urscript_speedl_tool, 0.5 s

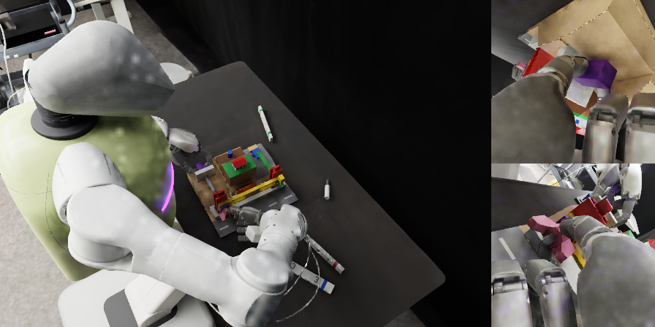R -52 955 531, -95 11 29, -13 -99 -4, 20, tips -40 -79 198, -37 -105 197, -20 -74 103, 1 -77 96, 20 -84 87. L -147 953 698, 38 86 -34, 80 -12 58, 19, tips -43 79 197, -42 108 198, -20 74 102, 0 76 96, 18 82 86. Camera 1023, 0 80 60, 100 0 0

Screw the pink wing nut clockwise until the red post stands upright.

speedl(in_tool([0.000, 0.000, 0.000, 0.01, 0.00, -0.01]), a=5) # right
rq_move(187) # right
set_thumb([-0.002, 0.005, 0.002]) # right
set_index([-0.001, -0.003, 0.001]) # right
set_middle([0.000, 0.000, 0.000]) # right
set_ring([0.000, 0.000, 0.000]) # right
set_little([0.000, 0.000, 0.000]) # right
speedl(in_tool([0.000, 0.000, 0.000, 0.00, 0.00, 0.00]), a=5) # left
rq_move(255) # left
set_thumb([0.000, 0.000, 0.000]) # left
set_index([0.000, 0.000, 0.000]) # left
set_middle([0.000, 0.000, 0.000]) # left
set_ring([0.000, 0.000, 0.000]) # left
set_little([0.000, 0.000, 0.000]) # left
